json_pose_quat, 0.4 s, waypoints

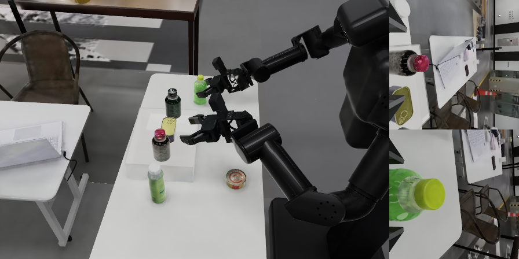R 562 -393 75, 87 -16 -47, -19 -98 0, 83. L 572 72 260, 92 -18 -34, -20 -98 0, 83. Camera 461 865 1050, 7 -71 -70, -99 -10 0
{"right": {"position": [0.562, -0.393, 0.075], "rotation": [0.047, 0.854, -0.081, 0.512], "gripper": 0.083}, "left": {"position": [0.572, 0.072, 0.260], "rotation": [0.055, 0.815, -0.082, 0.572], "gripper": 0.083}}

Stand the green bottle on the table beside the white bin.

{"right": {"position": [0.568, -0.395, 0.073], "rotation": [0.048, 0.854, -0.081, 0.511], "gripper": 0.020}, "left": {"rotation": [0.054, 0.814, -0.079, 0.573], "gripper": 0.084}}
